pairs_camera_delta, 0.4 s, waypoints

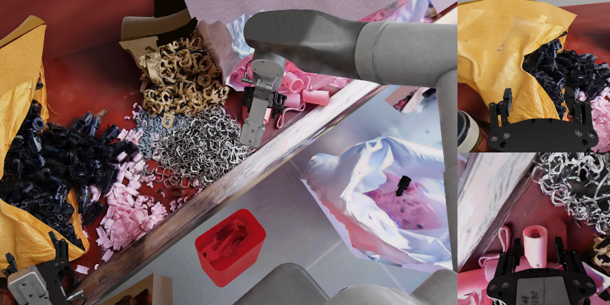R 72 -93 1176, -1 34 94, -97 -23 7, 45. L -334 168 942, -48 -69 54, 87 -46 19, 70. Camera 1104, 0 -34 -94

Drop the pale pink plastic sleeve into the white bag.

R: position x=+3 y=+2 z=+7 rotation rx=+0.1 ry=+0.4 rz=-0.3 grip=-45
